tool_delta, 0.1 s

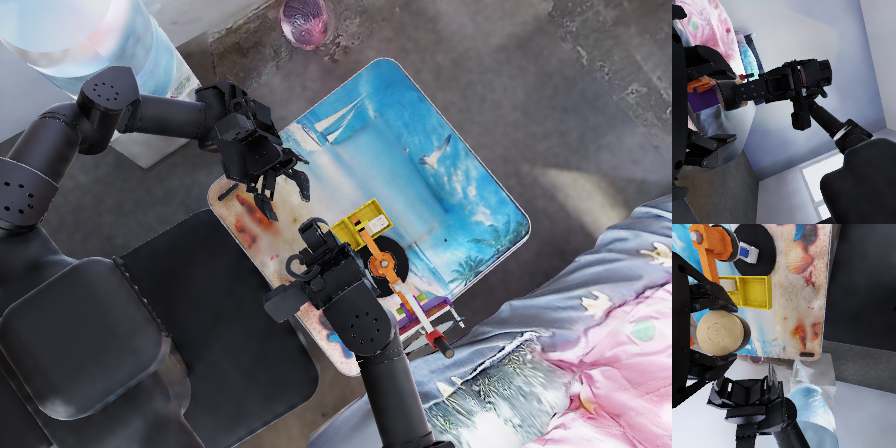R -38 1210 124, -18 86 47, -57 -49 66, 52. L -91 1210 174, 37 -17 -91, -83 38 -41, 71. Camera 1497, 0 99 12, 100 0 0

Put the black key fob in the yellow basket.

R496491508508501502459 L498504496495496503494
